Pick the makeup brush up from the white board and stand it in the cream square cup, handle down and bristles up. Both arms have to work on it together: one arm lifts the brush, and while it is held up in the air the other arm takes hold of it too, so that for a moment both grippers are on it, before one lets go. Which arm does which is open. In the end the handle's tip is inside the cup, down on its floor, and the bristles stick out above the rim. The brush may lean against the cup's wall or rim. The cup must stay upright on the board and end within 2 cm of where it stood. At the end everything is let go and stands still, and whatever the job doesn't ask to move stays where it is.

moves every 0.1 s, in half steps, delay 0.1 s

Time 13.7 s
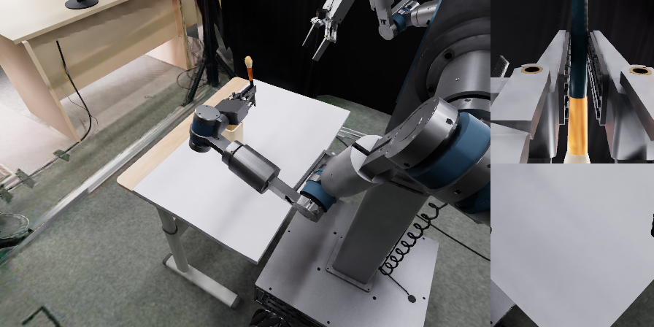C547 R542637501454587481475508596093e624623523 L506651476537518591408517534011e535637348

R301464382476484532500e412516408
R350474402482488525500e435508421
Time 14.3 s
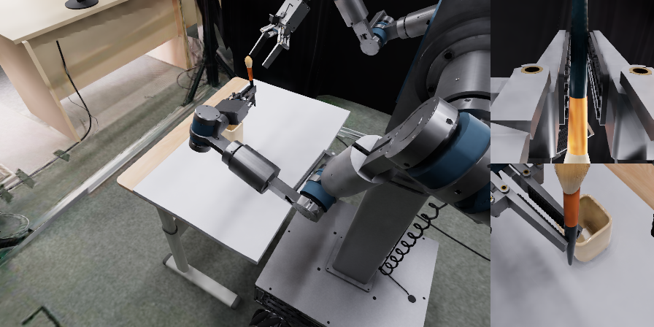C547 R508631480441573465463515592093e609625507 L506651476537518591408517534011e535637348

hold
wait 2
R496506498500500502460
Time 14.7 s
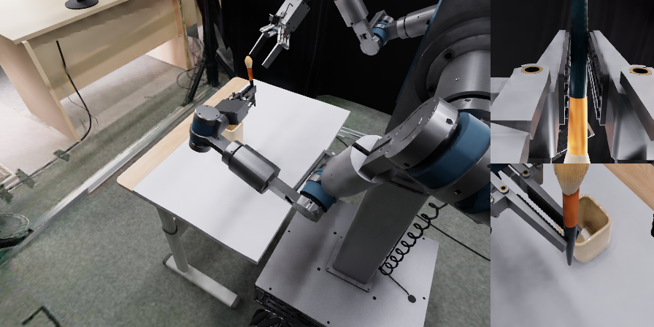C547 R508631480441573465463514592093e609625507 L506651476537518591408517534011e535637348

R492510495500500500460
R492510495500500500460
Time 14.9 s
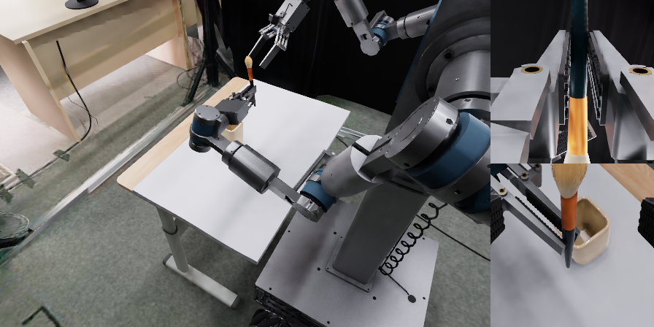C547 R508632481441573465463514592071e609626507 L506651476537518591408517534011e535637348

R492510495500500500476
R492510495498502500493
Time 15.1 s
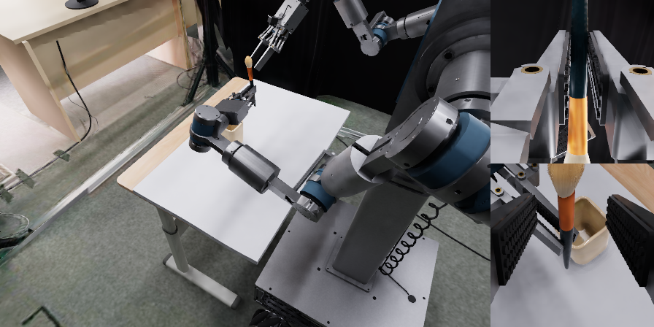C547 R507633480441573465463514592041e609626507 L506651476537518591408517534011e535637348

R494508496
R494508496
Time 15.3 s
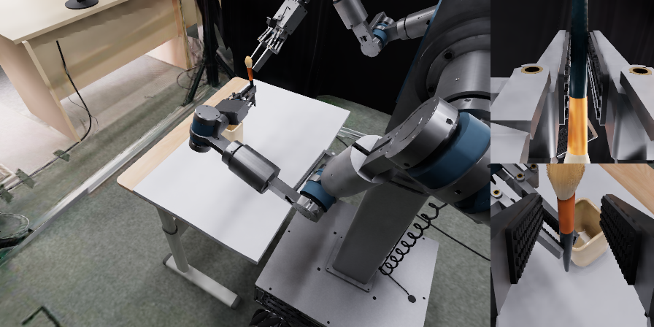C547 R506633480440572465464514592037e609626506 L506651476537518591408517534011e535637348

R494506496
R496506498
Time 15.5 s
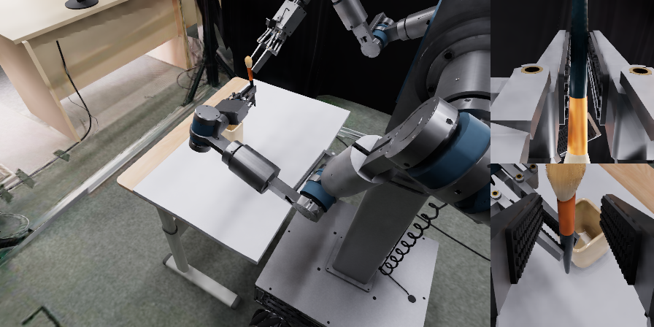C547 R505634479440572465464515592037e609627506 L506651476537518591408517534011e535637348

R496506498
R496506498
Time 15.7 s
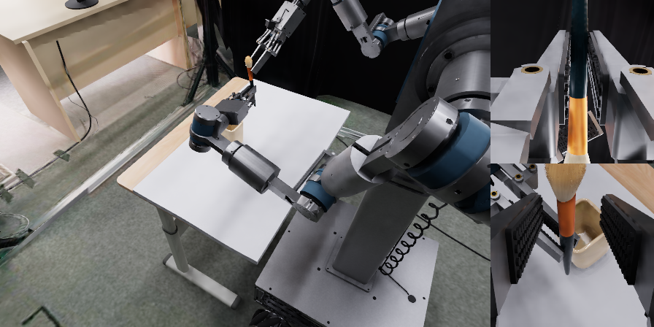C547 R505635479440572465464515592037e609627505 L506651476537518591408517534011e535637348

R496506498
R496504498
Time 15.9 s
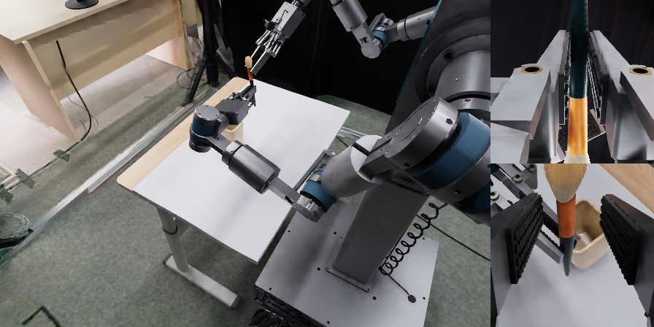C547 R504635479440572465464515592037e609627505 L506651476537518591408517534011e535637348

R496502498
R498502498
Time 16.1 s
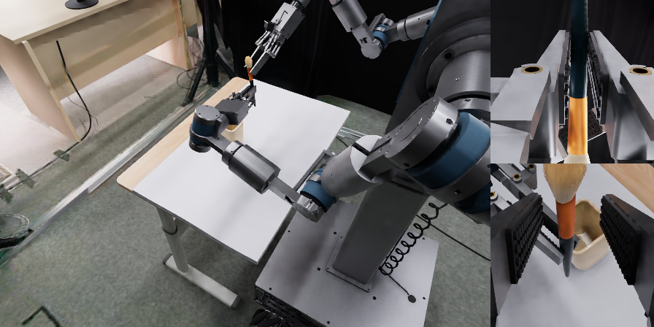C547 R504636479440572465464515592037e609627505 L506651476537518591408517534011e535637348

R498504498
R496504498
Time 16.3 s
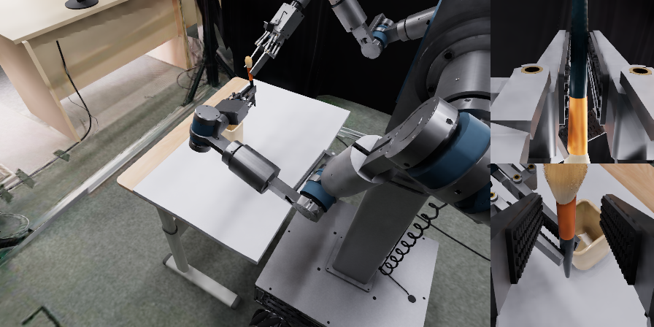C547 R504636479440572465464515592037e609627505 L506651476537518591408517534011e535637348

R496504498
R498504498
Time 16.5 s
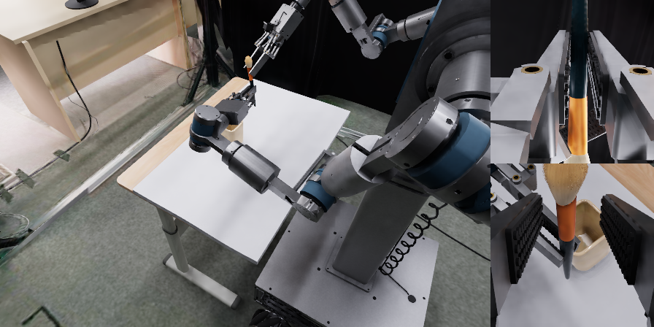C547 R503636478440572465464515592037e609627505 L506651476537518591408517534011e535637348

R498504498
R498502500
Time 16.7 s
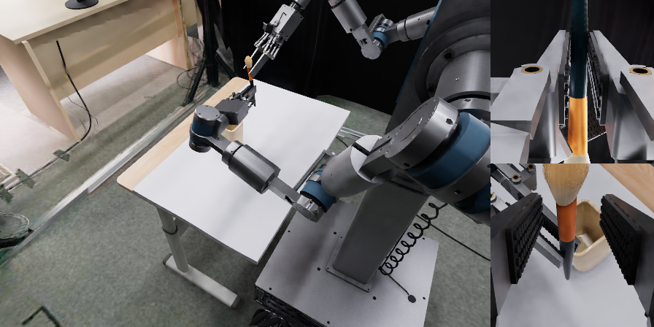C547 R503637478440572465464515592037e609628504 L506651476537518591408517534011e535637348

R496502500
R496504498
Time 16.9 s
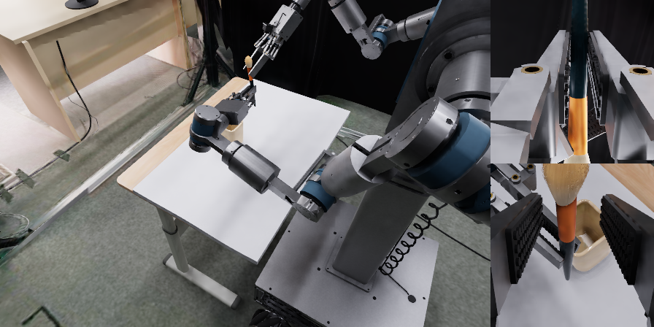C547 R503637478440572465464515592037e609628504 L506651476537518591408517534011e535637348

R498504498
R500502500500500500464
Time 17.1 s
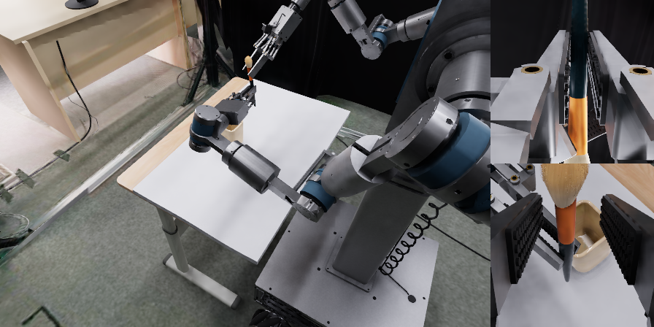C547 R503637478440572465464515592037e609628504 L506651476537518591408517534011e535637348

R500500500500500500464
R500500500500500500478
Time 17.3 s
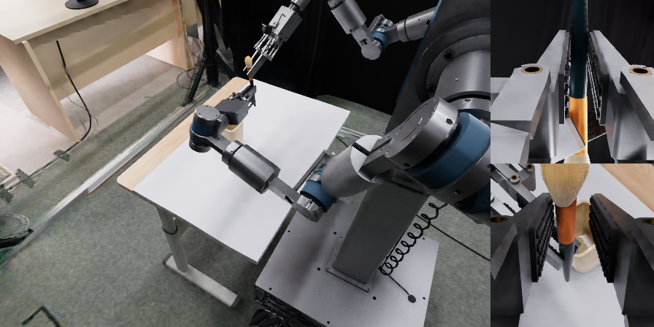C547 R502637477440572465463515592011e609628504 L506651476537518591408518534011e535637348

R500500500500500500490
R500500500500500500490
